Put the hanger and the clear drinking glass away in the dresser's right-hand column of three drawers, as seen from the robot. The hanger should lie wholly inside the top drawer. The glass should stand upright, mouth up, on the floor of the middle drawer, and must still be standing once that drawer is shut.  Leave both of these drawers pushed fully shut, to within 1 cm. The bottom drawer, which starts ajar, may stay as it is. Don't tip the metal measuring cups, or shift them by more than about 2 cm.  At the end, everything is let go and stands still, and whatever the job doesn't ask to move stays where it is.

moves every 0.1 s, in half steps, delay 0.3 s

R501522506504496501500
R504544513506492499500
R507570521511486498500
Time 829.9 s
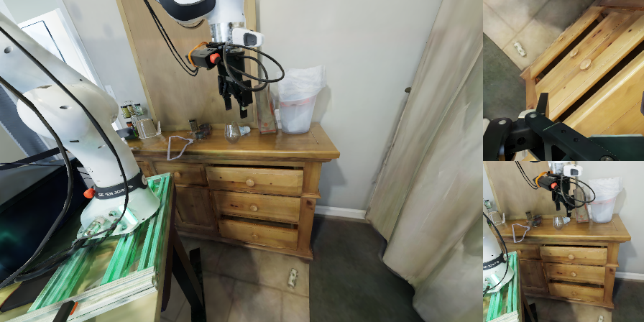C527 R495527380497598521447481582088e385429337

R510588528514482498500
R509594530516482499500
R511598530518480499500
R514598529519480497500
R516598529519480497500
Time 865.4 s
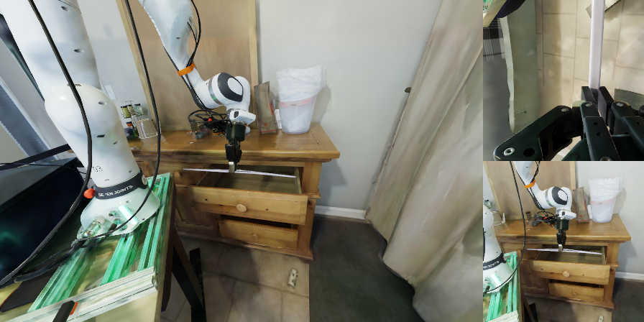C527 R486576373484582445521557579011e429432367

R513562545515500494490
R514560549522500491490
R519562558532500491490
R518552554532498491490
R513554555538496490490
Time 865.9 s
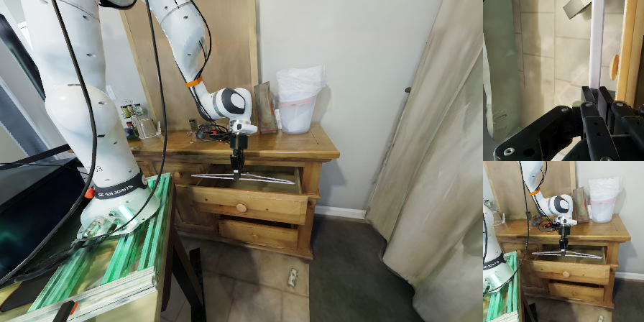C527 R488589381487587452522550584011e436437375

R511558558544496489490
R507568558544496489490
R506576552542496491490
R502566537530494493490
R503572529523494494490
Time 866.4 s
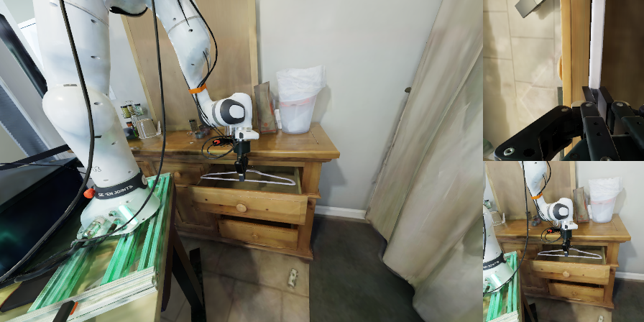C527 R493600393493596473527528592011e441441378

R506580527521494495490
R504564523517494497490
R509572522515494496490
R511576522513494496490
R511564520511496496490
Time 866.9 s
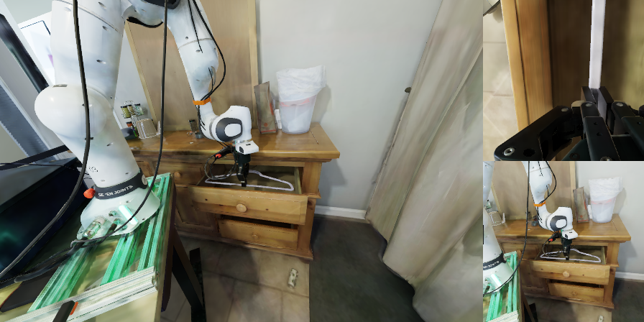C527 R494612400497599490527510596011e450448380

R509566518509496495490
R509560518509494495490
R509554518509494495490
R508548515509494497490
R506536511507494497490
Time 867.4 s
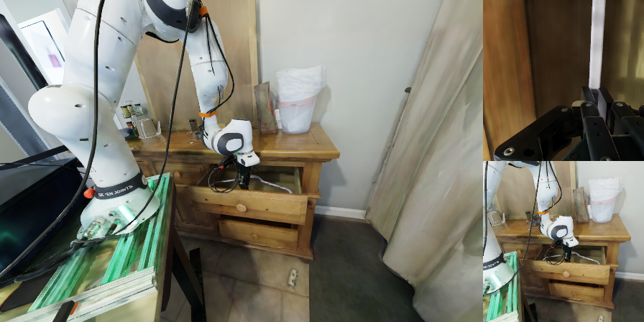C527 R495624403498600496528505596011e459458383

R507528509507494497490
R507522509507494497490
R505520509507494497490
R505518509507494497490
R503520509507494497490
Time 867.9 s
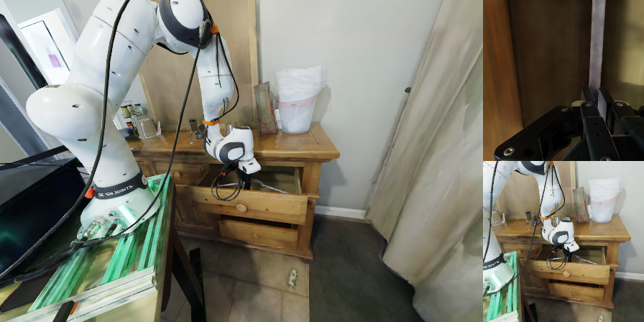C527 R496632404499600498528502596011e464465384

R503518509505494497490
R501514508505494497514
R501508506505494497514
R499502506505494497514
R499500504503494496505
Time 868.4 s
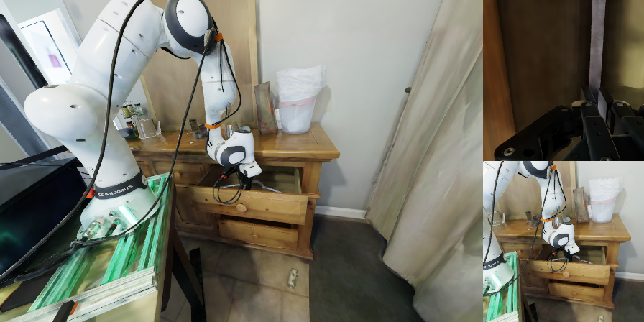C527 R497636405499600500528500596011e466468384

R499498504503494496500
R500498502503494496500
hold
R494500499
R492498499
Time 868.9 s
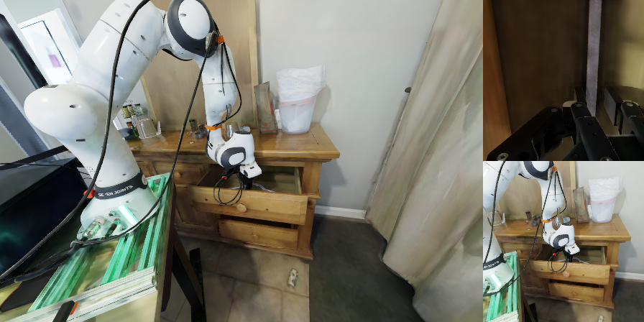C527 R497636406500600501527499596025e467469384

R494498497
R496498499
hold
hold
hold
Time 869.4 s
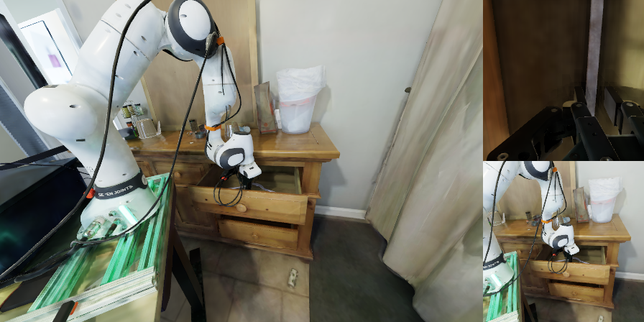C527 R497637406501600502525498597025e467470384

hold
hold
hold
hold
R500496498
R500496498
R500496498
R500496498
R500496498
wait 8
R500478498
R499456496502500500500
R499422492
R496394487504498501500
R495366479504494501500
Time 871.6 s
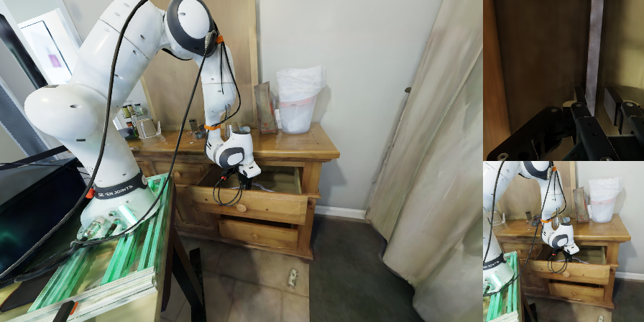C527 R497635406501600502525498597025e466468384

R495346471506488503500
R495338457505482505487
R496336441505476505487
R497372418505470505490
R496408402503464507500
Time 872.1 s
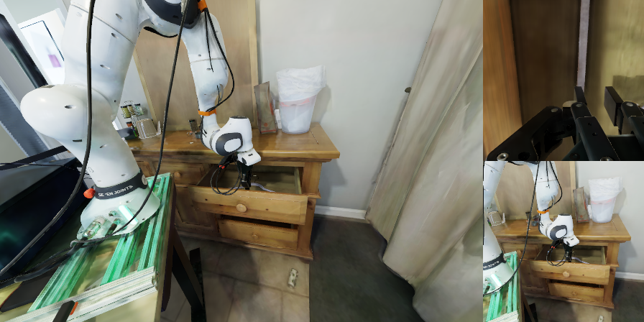C527 R498617405503600505524494597024e459454375

R492442397503462509500
R494468402504462511488
R497480406506462513488
R500486413506462513491
R504492414508460511500
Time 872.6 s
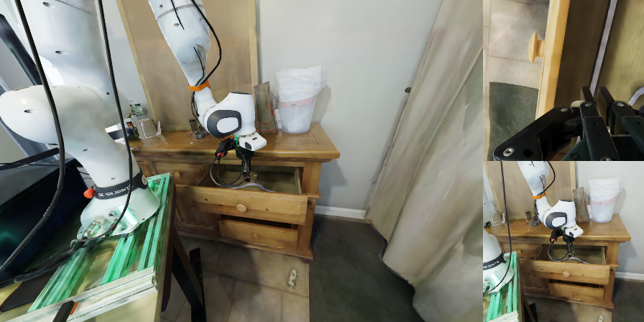C527 R499598390499600508507493599011e446438356

R508496414511458510500
R512498429511462508500
R521520443518460503500e527520456
R529542456524456500500e552538442
R536570478531458497500
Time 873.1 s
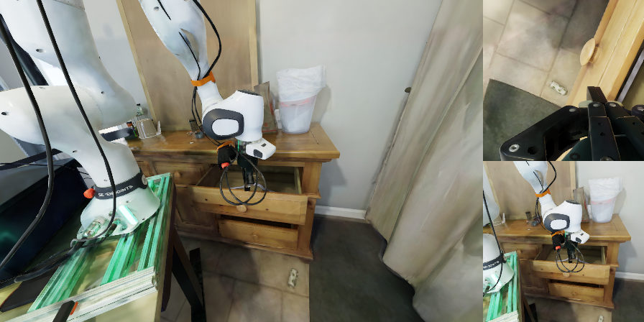C527 R497597371490599509485490598000e444437347

R544594491535462494500
R546592505534472491500
R550600516534474489500
R553602521536472488500
R553588523533474487500
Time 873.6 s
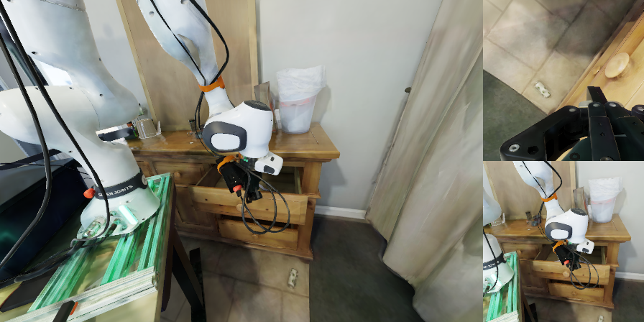C527 R498604361487598516461480590000e450442338

R557594521535474485500
R560598520535474483500
R556584517531478485500
R557574538531486485500
R559562558531492485500
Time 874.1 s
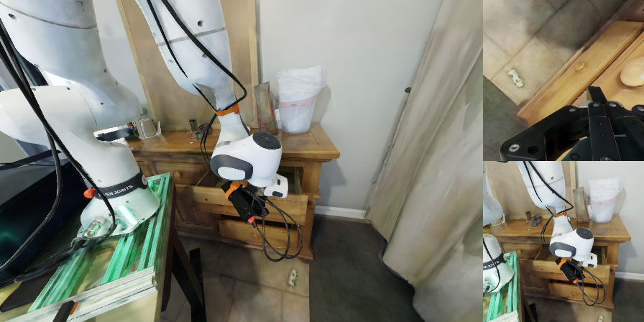C527 R501619362486594530446467578000e461457323

R556544568527496486500
R552532565520498487500
R548520552514500488500
R546512544510500489500
R542508539508500491500
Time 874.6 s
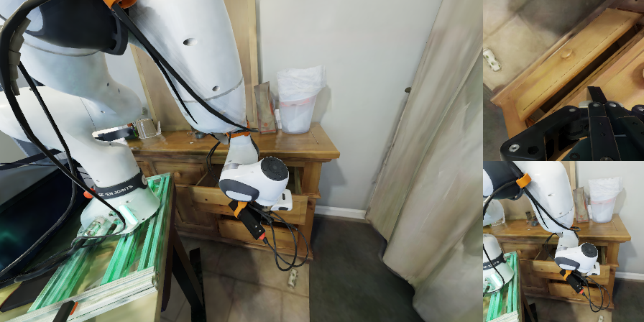C527 R505630369487589543439459568000e467472312

R541506537506500491500
R544506554508500491500
R549506571508502491500
R556506594511504492500
R559506611513506492500
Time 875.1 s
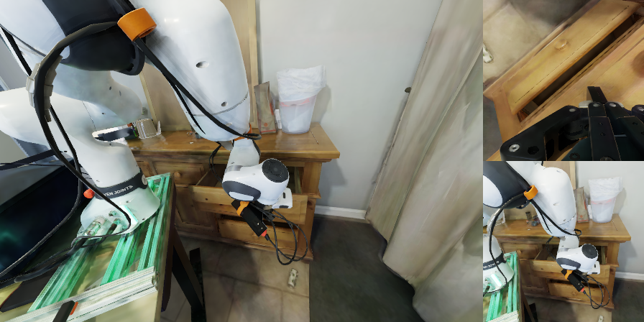C527 R507631374488588546438457566000e469476312

R561506613513508492500
R560504617515508492500
R562504619515510492500
R560504617515510494500
R562504619517512495500
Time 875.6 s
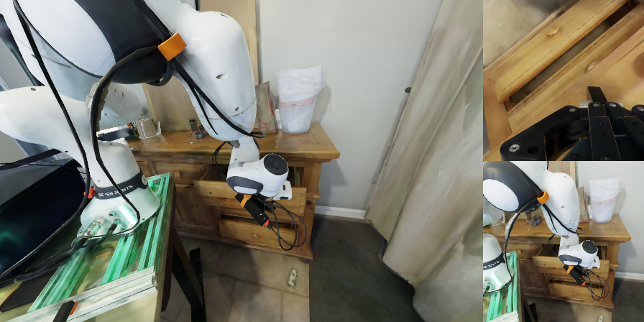C527 R511631386489587548436457564000e472479316

R561504621517512495500
R562504619517512495500
R560504617517512495500
R559504611515512494500
R555502596513512496500
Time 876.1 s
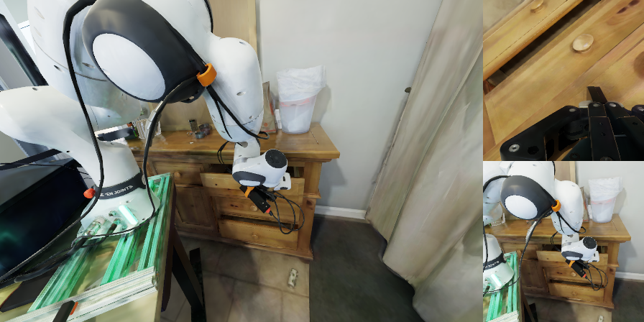C527 R515631404491584553436454562000e477485322

R551502583511512496500
R547502571511510498500
R544502554509510497500
R541502547509510497500
R542502543507510497500
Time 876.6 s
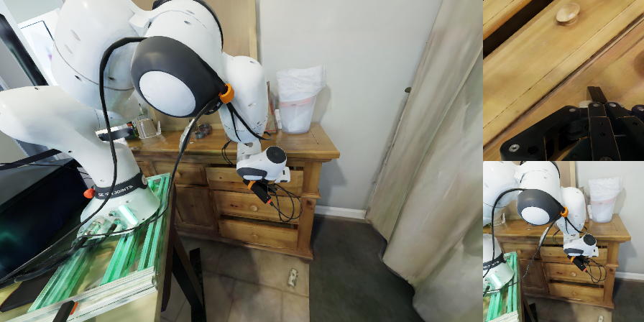C527 R519631418493582557436452560000e480491327

R540502543507510497500
R538502539507510497500
R538502539507510497500
R538502539506510499500
R538500541506510499500
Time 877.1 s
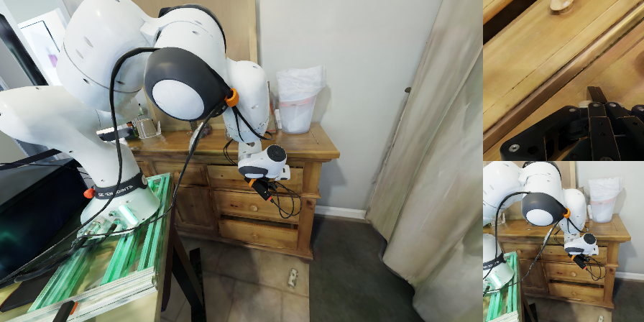C527 R520631423493581558436452560000e481492330

R538500541506510499500
R537500536507510497500
R536500530507510497500
R534500526506510499500
R534500526507510497500
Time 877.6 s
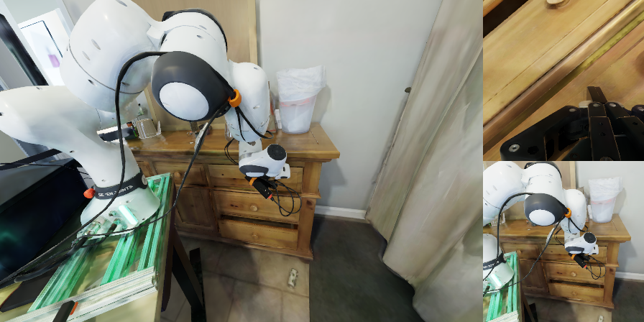C527 R521632426493581558436452560000e482493332

R534500526507510497500
R532498527505508497500
R532498527505508497500
R530498527505506497500
R530498527505506497500
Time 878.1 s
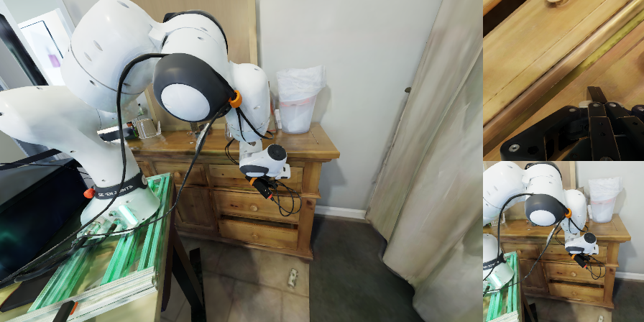C527 R522632426494581558437452561000e482494333

R530498527505506497500
R530498527505506497500
R530498527505506497500
R530498527505506497500
R530498527505506497500
R530498527505506497500
R500500500500500500500
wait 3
R499506482500498498514
R496510461501496494500
R492520436504492490500
R490526413504488487492
R490528409505488485490
R478546425501480480512
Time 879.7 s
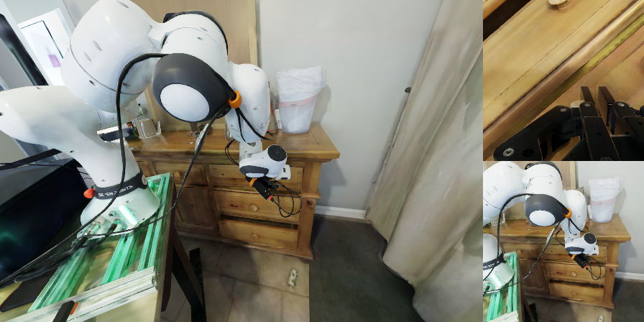C527 R521633424494581558436452560013e482494331

R464560448496474475520
R466556472494476477516
R461564494490472476526
R459568503486468475519
R469558503487472478516
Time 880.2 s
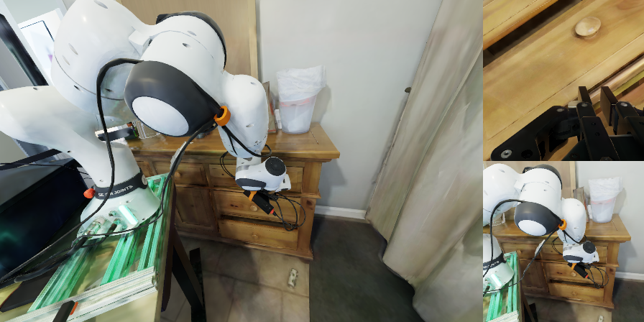C527 R517640411495582557427458554021e480497324

R465562504485470477526
R467564503486470475519
R474560498487472478516
R476558498489474480524
R482552499491476482517
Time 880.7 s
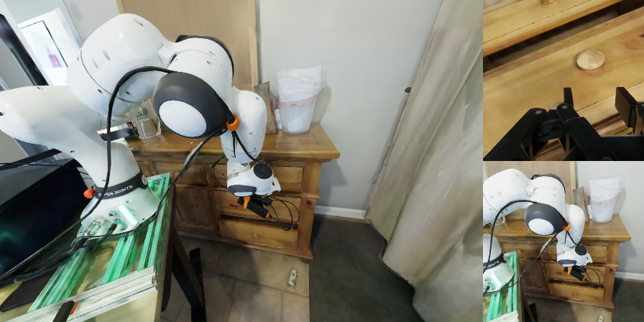C527 R508651412495587549416470544051e483502332

R488546496493478483514
R492540497494482485505
R494534497496484485500
R501526496498488489500
R501524496498490489508
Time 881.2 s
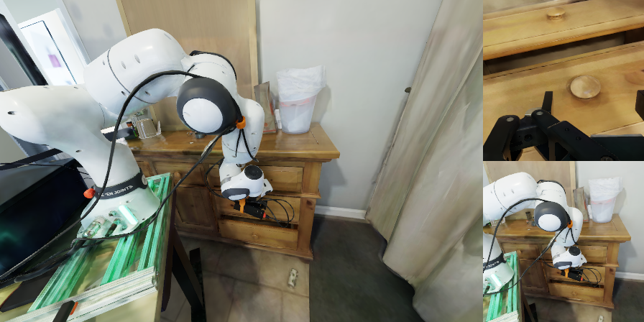C527 R502659413497591542408481534080e485505344

R503524496498490489508
R501524496498490489506
R498526498498488489500
R498524498499490492500
R501520496499492492500
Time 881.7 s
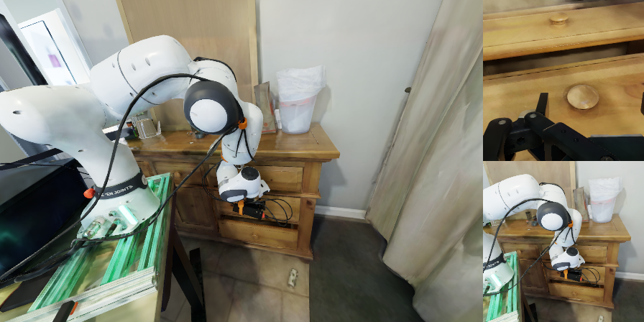C527 R500662413498592540406485530088e485507348

R505516497501494494500
R507514495501494494500
R509512495501494494500
R507510495501494494500
R507510495501496494500
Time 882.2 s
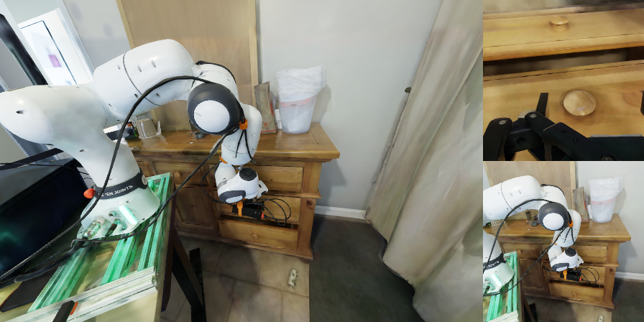C527 R499664413499592538405487527088e485508351

R505510497
R502508498
R502504500
hold
hold
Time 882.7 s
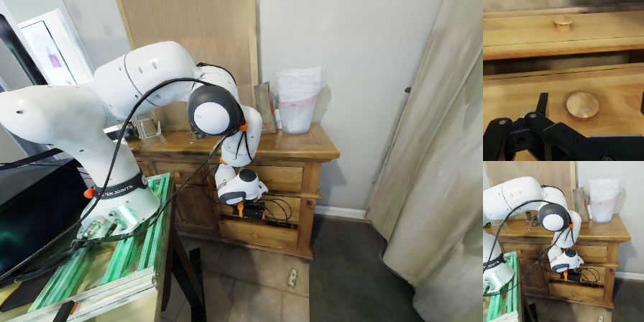C527 R499665412500592538404489526088e485509351

hold
hold
hold
hold
hold
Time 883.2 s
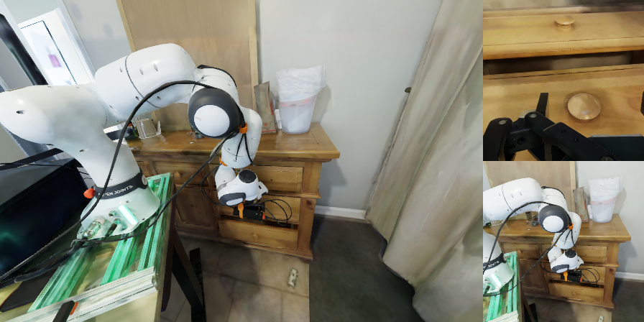C527 R500666412501592538404490525088e485511352

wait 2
R501510516
R503524533
R507544554
R510562573
R509562568
R508564562499506506500
R509560554499506506500
R509556544499506506482
R510550538499508506482
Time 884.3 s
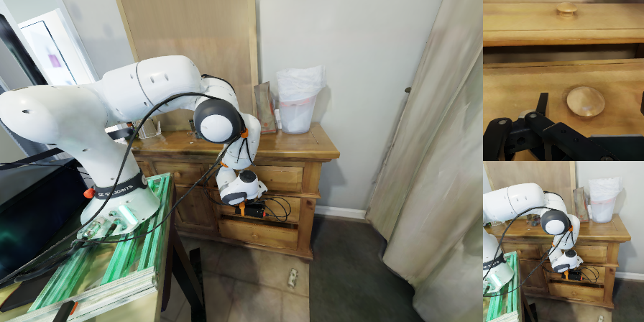C527 R501671421501592539403492522088e484516357

R506540525499508508486
R503528517499508508500
R500520510499508508500
R499514506499508508500
R497510506497508508460
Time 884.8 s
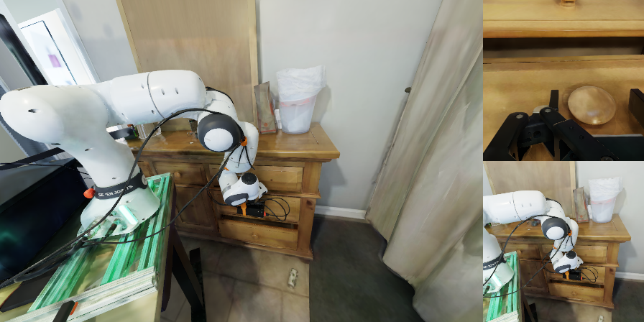C527 R502678428502592539403492522070e482524363

R497510506497506508460
R497508506499506506460
R499506506499504504460
R498504502500502502460
R498504502500502502460
